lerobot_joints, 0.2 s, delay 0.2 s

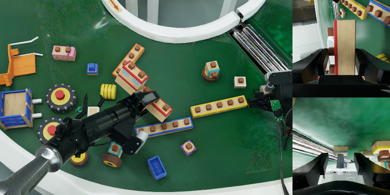R joints 4 126 -86 34 17 -41, 566 -222 24, 67 19 -71, -28 96 -1, 56. L joints -16 95 -51 66 -27 44, 414 89 141, 68 -62 -39, -21 34 -92, 43. Camera 10 22 1019, 42 9 -90, 20 -98 0
{"right_j1.pos": 4.2, "right_j2.pos": 126.0, "right_j3.pos": -86.4, "right_j4.pos": 34.3, "right_j5.pos": 16.5, "right_j6.pos": -40.6, "right_grip.pos": 79, "left_j1.pos": -16.2, "left_j2.pos": 95.1, "left_j3.pos": -50.8, "left_j4.pos": 65.7, "left_j5.pos": -26.9, "left_j6.pos": 43.9, "left_grip.pos": 60}

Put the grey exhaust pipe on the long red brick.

{"right_j1.pos": 4.1, "right_j2.pos": 127.0, "right_j3.pos": -87.0, "right_j4.pos": 36.8, "right_j5.pos": 16.3, "right_j6.pos": -43.4, "right_grip.pos": 79, "left_j1.pos": -16.2, "left_j2.pos": 95.1, "left_j3.pos": -50.8, "left_j4.pos": 65.7, "left_j5.pos": -26.9, "left_j6.pos": 43.9, "left_grip.pos": 0}
